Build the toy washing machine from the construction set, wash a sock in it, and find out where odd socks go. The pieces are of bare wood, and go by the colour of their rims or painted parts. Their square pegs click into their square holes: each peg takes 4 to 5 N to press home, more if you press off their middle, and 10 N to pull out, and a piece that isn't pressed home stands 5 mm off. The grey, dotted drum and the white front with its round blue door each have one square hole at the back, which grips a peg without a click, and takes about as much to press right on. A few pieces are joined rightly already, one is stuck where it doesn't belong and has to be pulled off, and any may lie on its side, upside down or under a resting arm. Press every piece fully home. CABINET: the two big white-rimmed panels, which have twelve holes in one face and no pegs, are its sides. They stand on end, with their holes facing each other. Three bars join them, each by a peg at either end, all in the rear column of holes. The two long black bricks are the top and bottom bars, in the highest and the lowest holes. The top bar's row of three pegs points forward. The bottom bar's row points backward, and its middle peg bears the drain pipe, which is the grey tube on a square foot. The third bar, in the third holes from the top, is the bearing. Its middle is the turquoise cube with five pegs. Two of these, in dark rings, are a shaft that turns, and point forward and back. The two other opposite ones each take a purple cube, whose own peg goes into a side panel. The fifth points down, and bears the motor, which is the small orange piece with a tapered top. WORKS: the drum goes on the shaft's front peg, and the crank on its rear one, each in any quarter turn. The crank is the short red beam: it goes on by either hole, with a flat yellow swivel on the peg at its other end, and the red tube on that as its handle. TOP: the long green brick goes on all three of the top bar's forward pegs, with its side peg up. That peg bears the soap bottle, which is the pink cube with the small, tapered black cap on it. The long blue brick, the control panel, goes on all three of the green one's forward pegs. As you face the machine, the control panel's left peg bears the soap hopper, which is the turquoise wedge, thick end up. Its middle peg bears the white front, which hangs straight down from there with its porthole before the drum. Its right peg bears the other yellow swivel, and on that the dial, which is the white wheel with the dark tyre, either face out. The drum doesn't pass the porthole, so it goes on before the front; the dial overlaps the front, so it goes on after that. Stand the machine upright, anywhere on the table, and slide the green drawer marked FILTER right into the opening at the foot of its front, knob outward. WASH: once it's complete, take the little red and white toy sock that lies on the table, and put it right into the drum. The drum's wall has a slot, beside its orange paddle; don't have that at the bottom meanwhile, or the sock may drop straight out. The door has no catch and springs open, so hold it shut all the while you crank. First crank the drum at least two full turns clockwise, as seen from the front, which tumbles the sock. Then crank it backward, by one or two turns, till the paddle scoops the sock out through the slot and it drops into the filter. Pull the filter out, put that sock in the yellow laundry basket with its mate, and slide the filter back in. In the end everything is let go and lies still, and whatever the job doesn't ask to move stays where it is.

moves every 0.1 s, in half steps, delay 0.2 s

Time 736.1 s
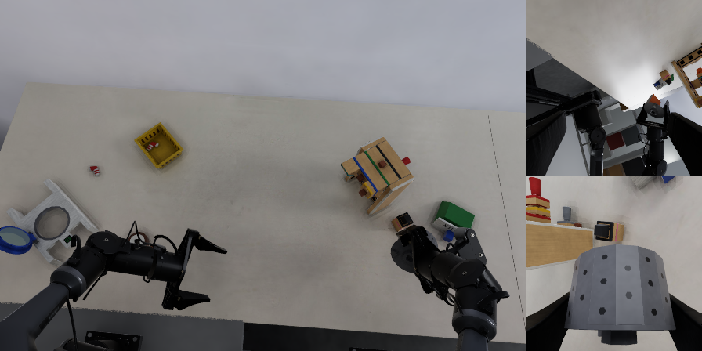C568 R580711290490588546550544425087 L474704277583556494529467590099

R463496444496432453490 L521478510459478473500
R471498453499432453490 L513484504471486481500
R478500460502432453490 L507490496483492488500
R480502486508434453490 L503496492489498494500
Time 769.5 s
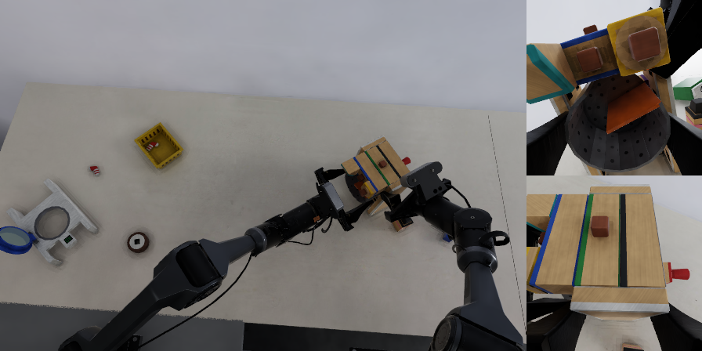C568 R575706328466571561588500548063 L559715332588500548546531417087

R438530468486482514490 L510474493503504494490
R438530468486482514490 L510474493503502494490
R438530468486482514490 L509474494503502494490
R438530468486482514490 L509474494503502494490
R438530468486482514490 L510474493503502494490
R438530468486482514490 L510474493503502494490
R454522475489486511490 L504482499
R466516483491490508490 L501486501503502497490
R475512485493492507490 L500490503501500499490
R480510488494494506490 L497494506
R486508491496496504490 L496496507
R490506493497498503490 L496498507
R493504496 L494500506500498500490
R499502499499500501490 L496500504
R501500501500502500490 L494504506
R504498504501502499490 L491506508
R503498503 L493504507
L493504507
L494504506
L494504506497500500514
L494506506497500500514
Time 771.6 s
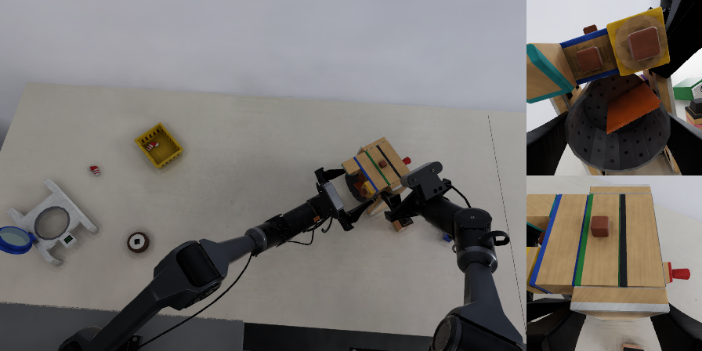C568 R575706328466571561588500548063 L559715332588500548546531417087

L494504506500498500512
L494504503
L496504504
L494504506
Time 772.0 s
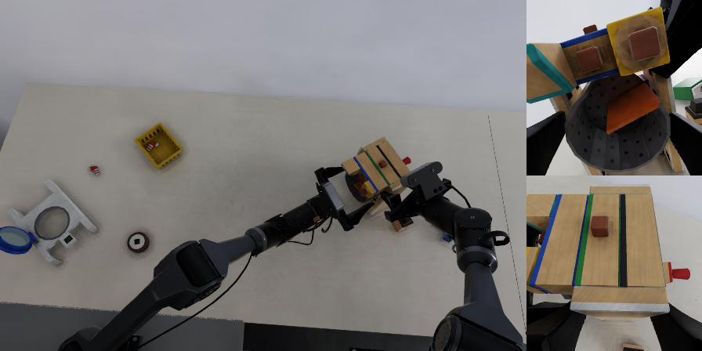C568 R575706328466571561588500548063 L559715332588500548546531417099

L493504507
L493504507
L494504506
L494504506
L494504506
L494506506
L494504506
L494504506
L494504506
L494504506
L494504506
L494504503
L496504501
L496506501
L496506501
L496506501
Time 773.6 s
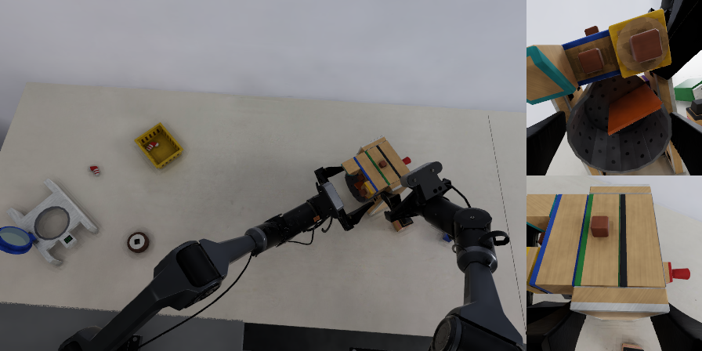C568 R575706328466571561588500548063 L559715333588499548546531417099

L496506501
L496506501
L496508501
L497506503
L499502501
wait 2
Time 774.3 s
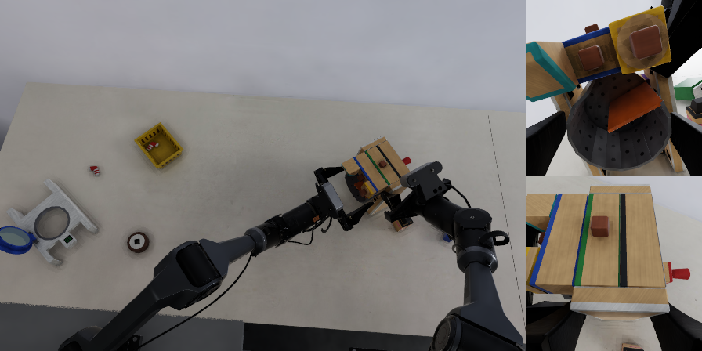C568 R575706328466571561588500548063 L559715333588500548546531417099

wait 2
R497502500500500500519
R493504498499498501519
R494504497499498501516
R493506496
R493506496
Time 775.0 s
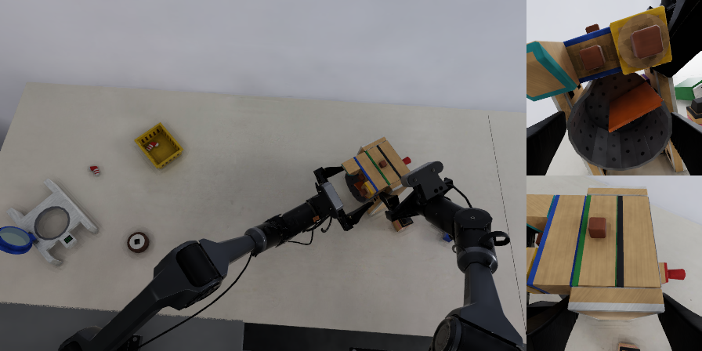C568 R576706328468571563588498548080 L559715333588500548546531417099

R490506496
R490506496
R490506496
R490506496
R490506496
R493506496
R493506496
R493506496
R492506497
R492506497
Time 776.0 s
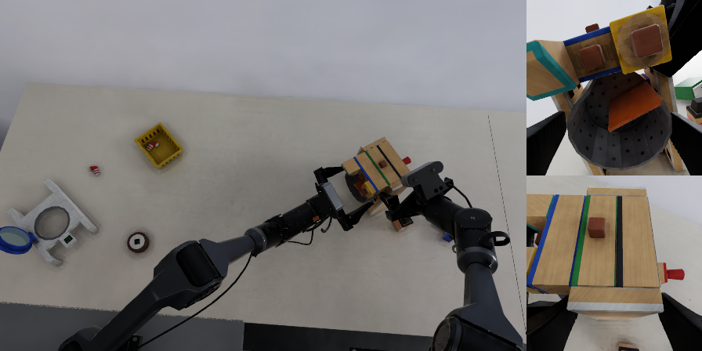C568 R576706328468571563588498548081 L559715333588500548546531417099

R493506496
R494506497
R494506497
R493506496
R493506496
R493506496
R493506496
R494506497
R494506497
R496506499
R496506499
R499506499
R516506465 L482500490
R535506433 L461498480
R541512424491516517500 L448492472
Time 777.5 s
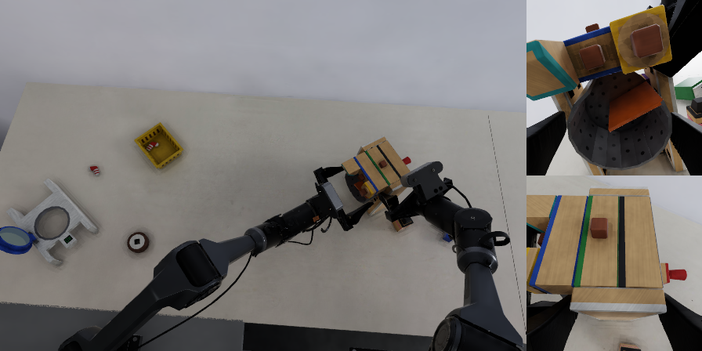C568 R576706328467571562588499548081 L559716332587500548546531417099

R536516434484534532500 L447478471503500494500
R525524457478548544500 L447470471504500493500
R516526473474556551500 L447472471504500493500
R512526483474558553475 L465474481504500493500
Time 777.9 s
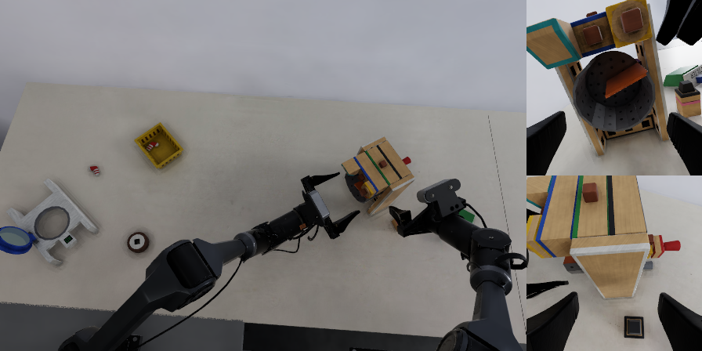C568 R582707318467571562592509539081 L550719328587503548545531416099

R510526485474560556475 L483474491504500493500
R510530485472562558486 L497476497504500496500
R509532486472562560500 L501476499
R507532487472562560500 L501478499
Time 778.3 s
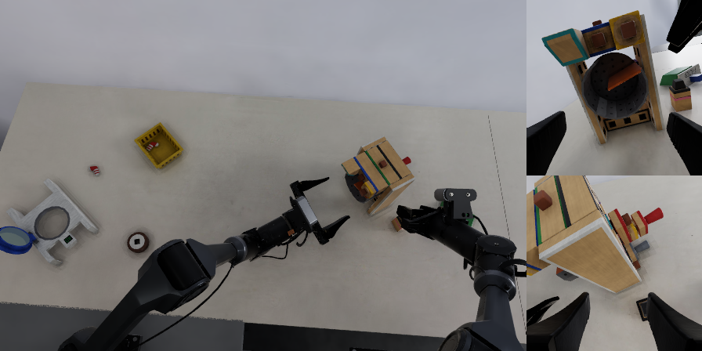C568 R584709315468571563593537506057 L544718325587502549546530416099

R507532487472562560500 L501480499
R507530487472562560500 L501482499
R507530487472564558500 L503482500
R504528487472562558500 L503482500
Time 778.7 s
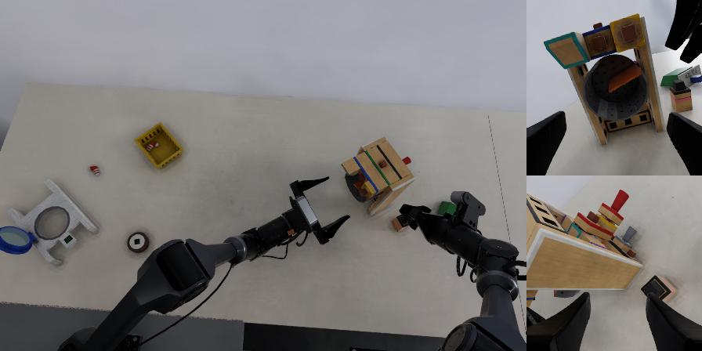C568 R585713314468570564574561471056 L544717325587501549546531417099

R506528489472562558500 L501484499
R509528489472564558500 L501486499
R510530487474564559500 L501486499
R510530487474564559500 L501486499
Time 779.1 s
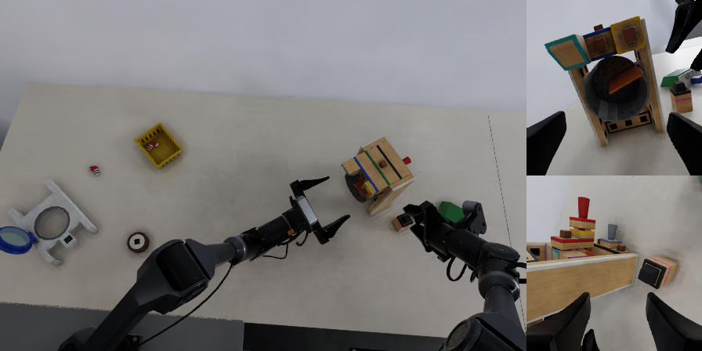C568 R586715312468570564539571442056 L544717325587501549546531417099

R510528490472564558500 L501488499
R510526490472564558500 L501490499
R510526490472564558500 L501492499
R511528489472564558500 L501492499
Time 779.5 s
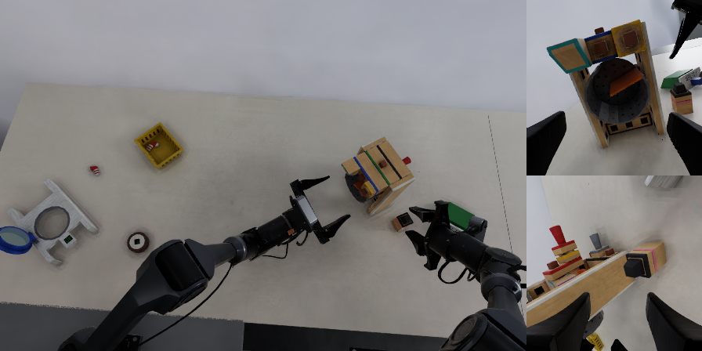C568 R587718311469569565495567426056 L544716325587501549546531417099

R513528490472564558500 L501492499
R511528492474564556500 L501492499
R511526492475562555500 L501494499
R510526490477558551500
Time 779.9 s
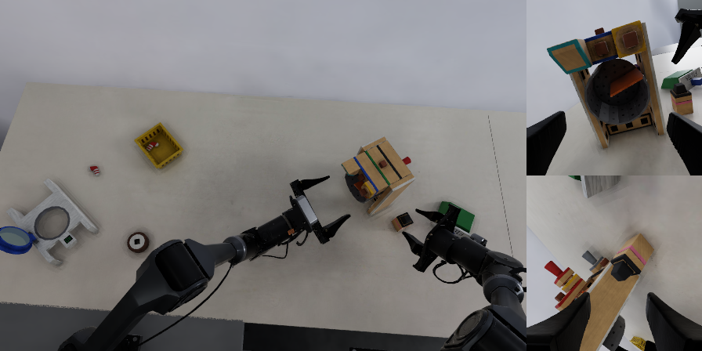C568 R589720310470570565453549427056 L544716325587500549546531417099

R510524490477554548500
R510524490480550545500
R510524490480546542500
R509522492482542539500
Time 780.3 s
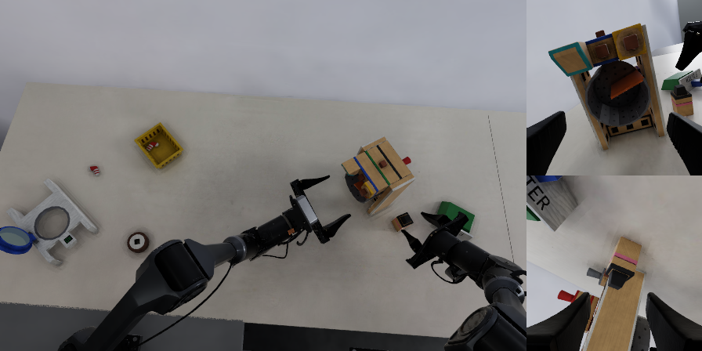C568 R590722310472570566424526441056 L544715325587500549546531417099

R507522490484540535500
R506518492488528525500
R503516492493518515500
R502514493494510508500
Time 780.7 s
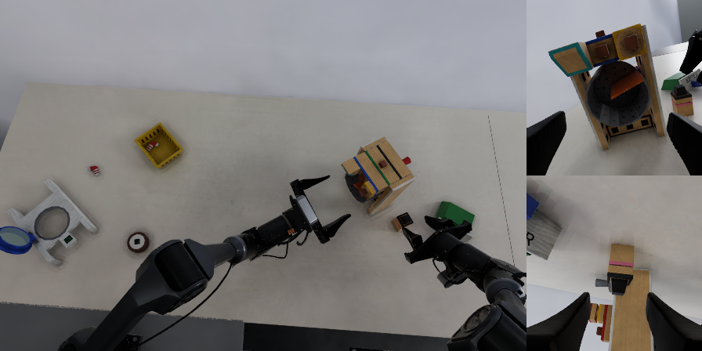C568 R592724309473570566410507456056 L544715325587500549546531417099

R500514494496506507500
R500514494496506507500
R500514494497504506500
R500512494497504506500
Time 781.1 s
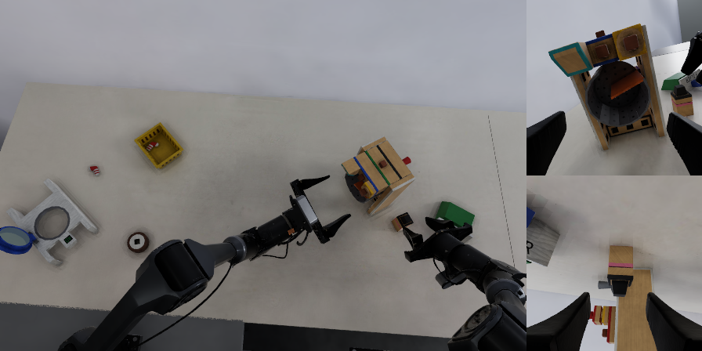C568 R592724309474570566409503460056 L544715325587500549546531417099

R500512494497504506500
R500512494497504506500
R500512494497504506500
R500512494497504506500
R499508496499504504500
R499506496
hold
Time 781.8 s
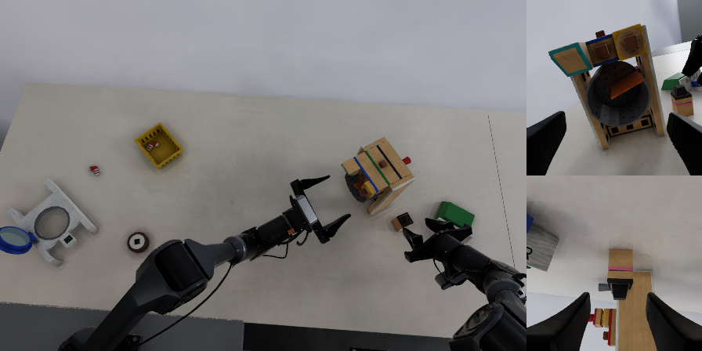C568 R592725309473571566408502461056 L544715325587500549546531417099

hold
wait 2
R491514514
R485522525499498499500
R485526531
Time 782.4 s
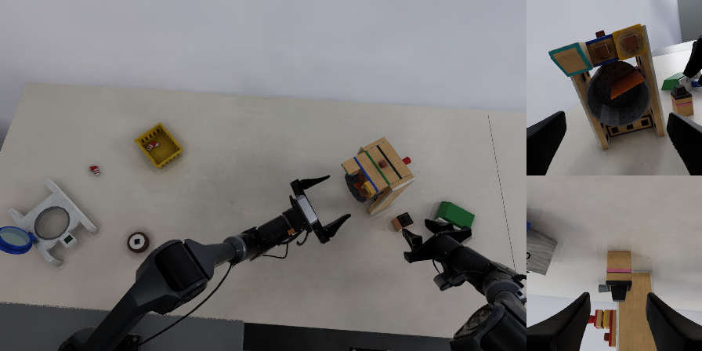C568 R592726308473570566407500462056 L544715325587500549546531417099

R485524528
R491518525
R497510523
R498508521
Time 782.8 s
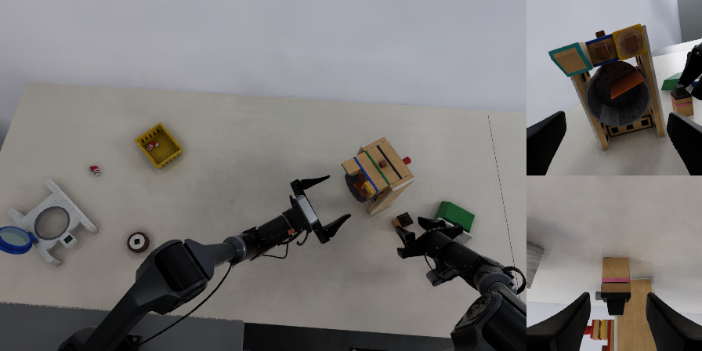C568 R590730311473571565407499462056 L544715325587500549546531417099

R498506521
R497508523503496497500
R498506521
R498504518
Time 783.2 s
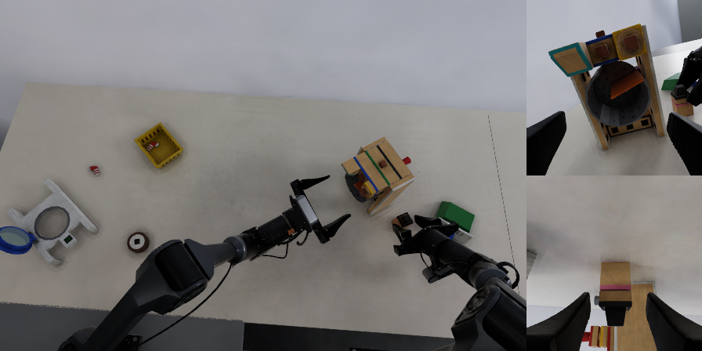C568 R589733313473571565407499462056 L544715325587500549546531417099

R498502518
R498500516
R501498513
R501496510
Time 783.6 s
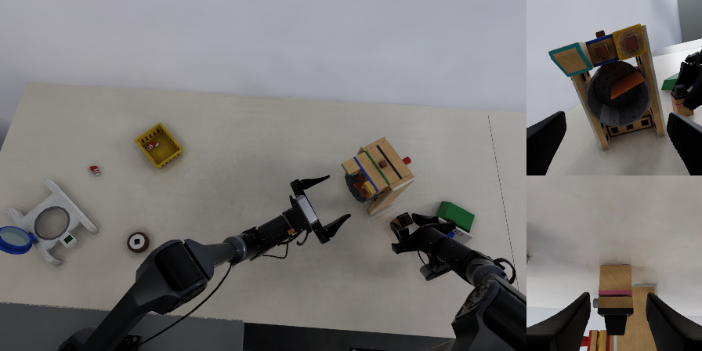C568 R588734315472571565408498462056 L544715325587500549546531417099

R501496510
R501494510
R501496510
R501496510
R501496510
R501494510
R501494510
R501496507
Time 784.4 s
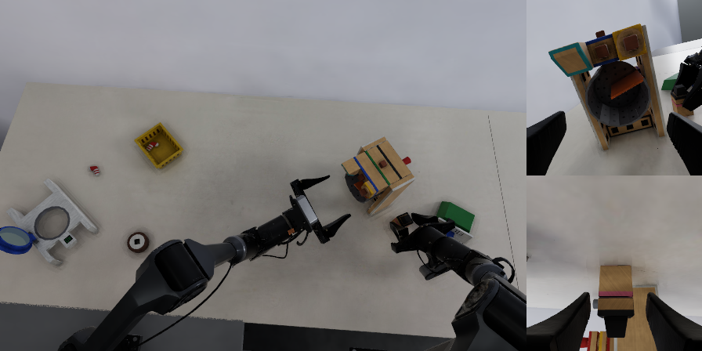C568 R588734315472571565408499462056 L544715325587500549546531417099

R500496506
R500496506
R500496506
R500496506
R501496504
R501496504
R501496504
R501496504
R501498504
R501498504
R500498503
R500498503
R500498503
R500498503
R500498503501500499460
R500498503501500499460
R500498503501500499460
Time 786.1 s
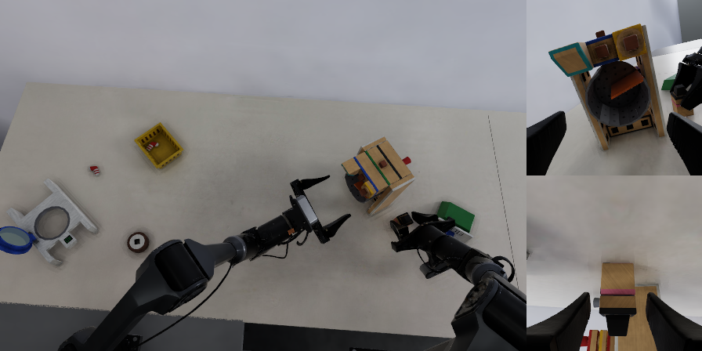C568 R588734316472571565408500461049 L544715325587500549546531417099

R499498501501500499470
R499498501500498500470
R499498501500498500470
hold
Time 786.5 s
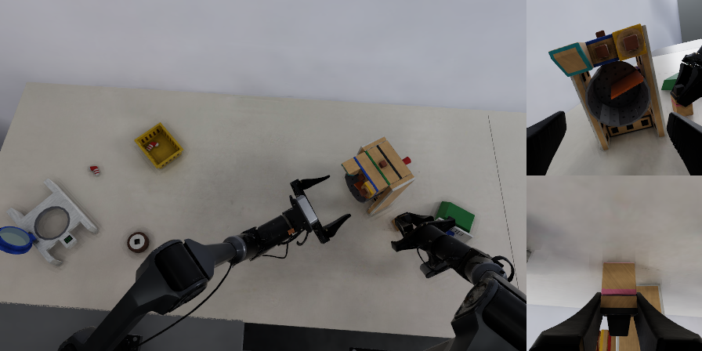C568 R589734316473571565408500462031 L544715325587500549546531417099

hold
R500466503501498499490
R501434507503498497490
R514400528513496490490
R525382548523496483490
R527366560530494479490
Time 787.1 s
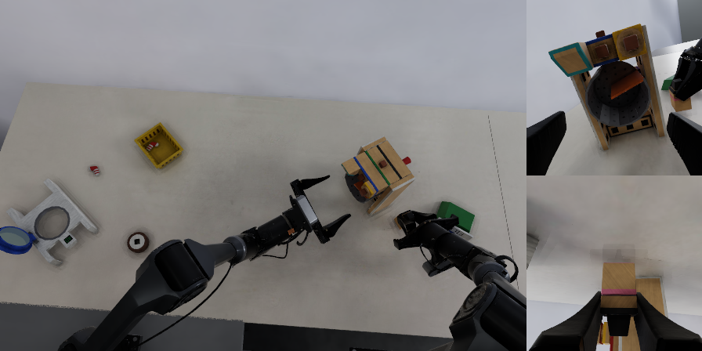C568 R590729317474571566408502462031 L544715325587500549546531417099

R527356563533494476490
R519348557533494476490
R512344553533494476490
R498342544531494478490
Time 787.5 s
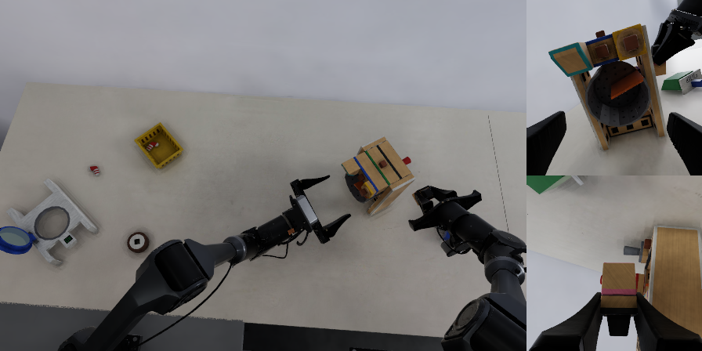C568 R595709327481562576410519462031 L544715325587500549546531417099

R488340537529492481490
R457348530521488490490
R430360526513484499490
R396412517487484515490
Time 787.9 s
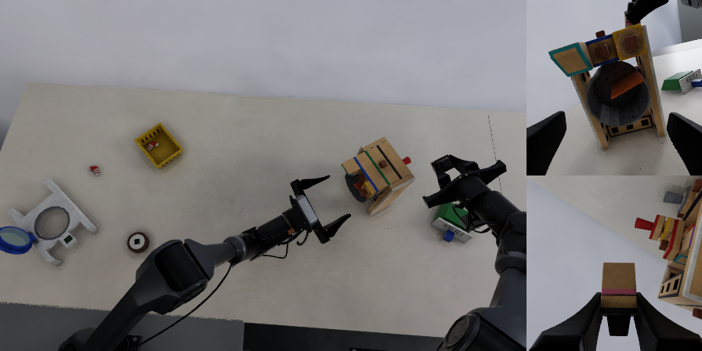C568 R596685336485550585414536464031 L544715325587500549546531417099

R375460507468484528490
R376502492450492532490
R383524486443496530490
R418546485449504522490
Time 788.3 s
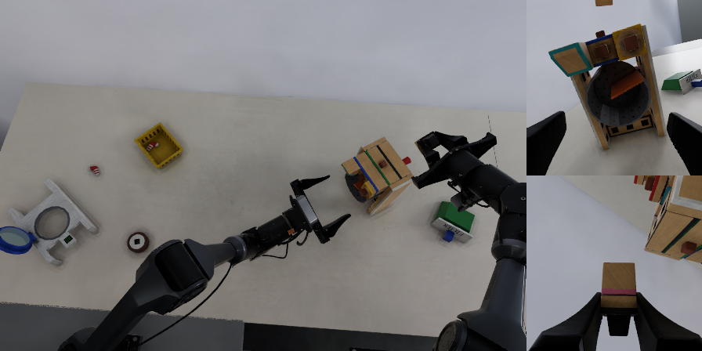C568 R580671340473554580415526454031 L544715325587500549546531417099

R445564486459508515490
R475548491476506507490
R493526496489504503490
R501512499
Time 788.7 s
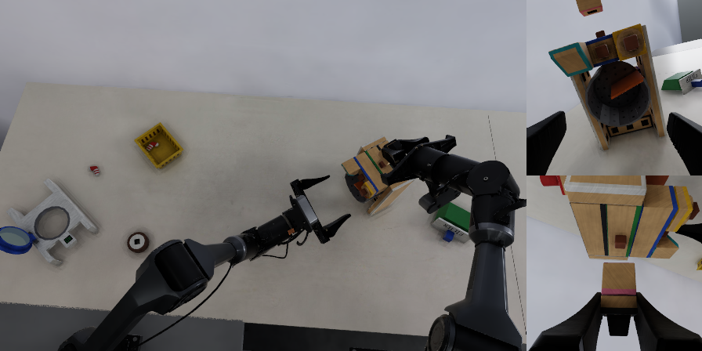C568 R565677338465569563414502450031 L544715325587500549546531417099

R504506499
R504506499
R504506499
R503506500
R501506499
R501506499
R501504499
R504504499
R504504499
R503504500
R503504500
R501504499
R501504499
R503504500
R503504500
R503502500
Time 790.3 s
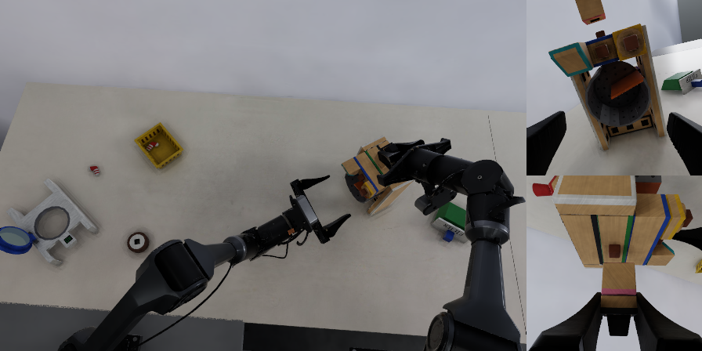C568 R564680337465571561413500450031 L544715325587500549546531417099

hold
R503502500
R503504500
R503502500
R506508500499504499490
R508512503
R508512503500506500490
R507512502
R504512501
R501508501
R501506501
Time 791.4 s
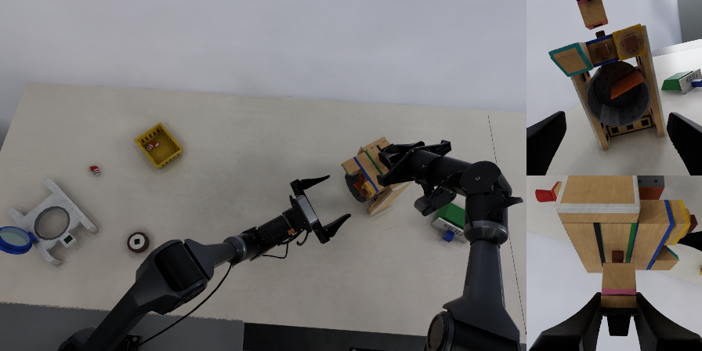C568 R565682337466571561412500452031 L544715325587500549546531417099

R500504500
hold
hold
hold
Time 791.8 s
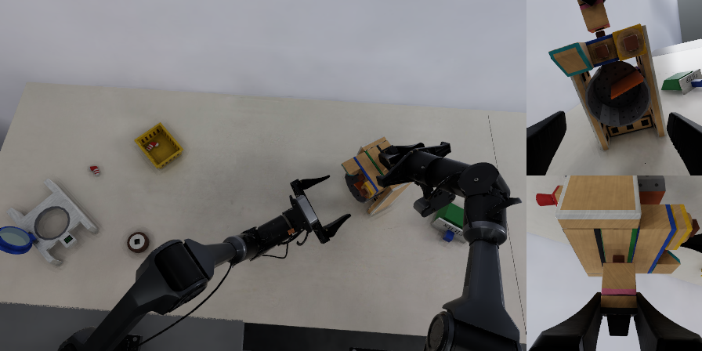C568 R566683337467572561412500453031 L544715325587500549546531417099

hold
hold
hold
hold
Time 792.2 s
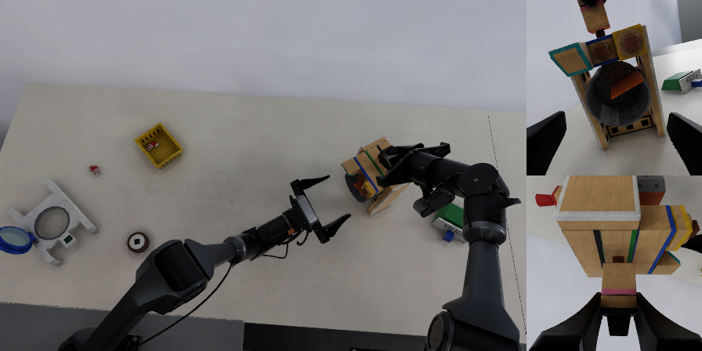C568 R566683337467571562412500453031 L544715325587500549546531417099

hold
R503500500
R507500499
R507502499
R507502499
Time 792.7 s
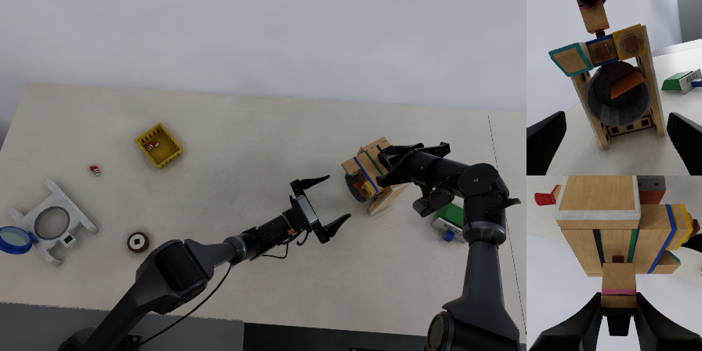C568 R566683338467571562412500453031 L544715325587500549546531417099

R506504500
R506504500
R504506499
R506508500
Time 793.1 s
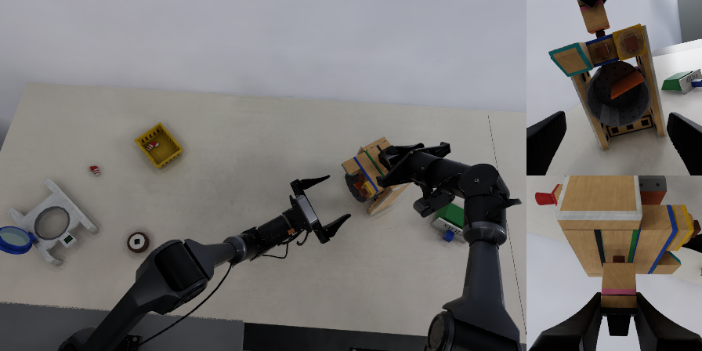C568 R566683337467571562412500452031 L544715325587500549546531417099

R506508500
R504506501500500497490
R506506500
R504506499
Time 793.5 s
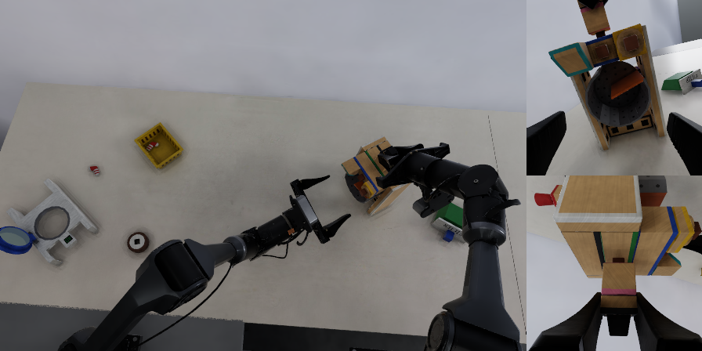C568 R566684337467571562412500453031 L544715325587500549546531417099

R504506499
R504504499
R504504499
R504504499
R504504499
R504504499
R504504499
R503504500
R503504500
R503504500
R503504500
R503504500
R503502500
hold
R499516496496498499490
R497530491492498500490
R496542490489496500490
R495548486487496501490
R495544486487496501490
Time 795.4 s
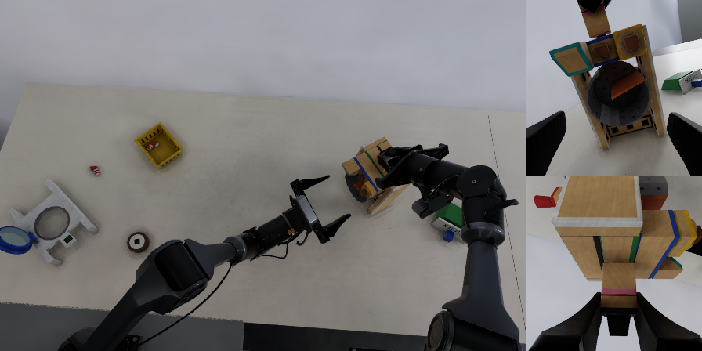C568 R566685337467571562412500453031 L544715325587500549546531417099

R495552483484496501490
R495556483483496503490
R496558482480496503490
R495558480480494503490
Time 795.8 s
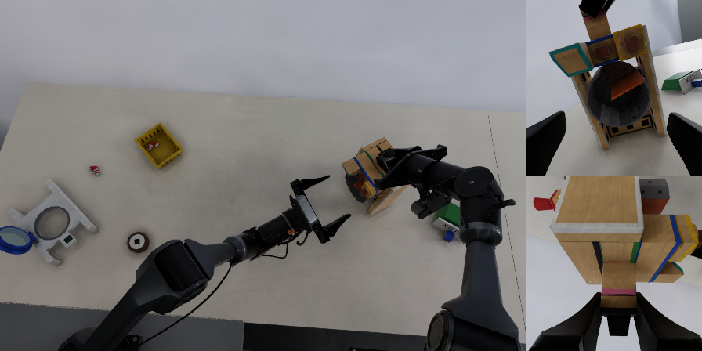C568 R566686338467571562412501453031 L544715325587500549546531417099

R493562479480494503490
R496568479480494503490
R495572477477494502490
R495576477477494502490
R495578477477494502490
R495578477477494502490
R496576476477494502490
R493576476476494501490
R493576476476494501490
R493576476476494501490
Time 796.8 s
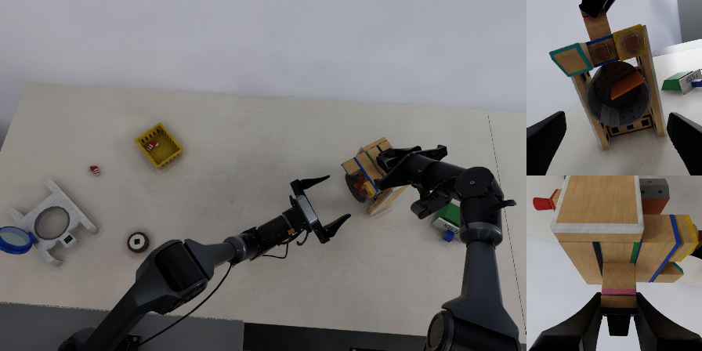C568 R566686337467571562412501452031 L544715325587500549546531417099

R495576474476494501490
R495576474476494501490
R495576474476494501490
R496542487487496501490
R499506499497500503490
R499498501501500501490
R497492503501500501490
R499494501
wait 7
R500500500 L482484507497498500466
R504504499 L464468512496496501466
R504504499 L418476510484494512480
R504502499 L378494507474492525500
R504502499 L349518491466490531500
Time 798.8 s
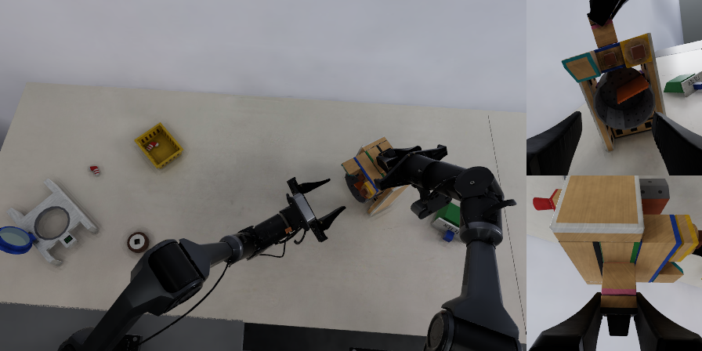C568 R566686338467571562412501452031 L541711326587500550548531418067

R504502499 L339530478463488533500
R504502499 L339532461459492532500
R504502499 L340530450456496529500
R503502500 L348530450454500528500
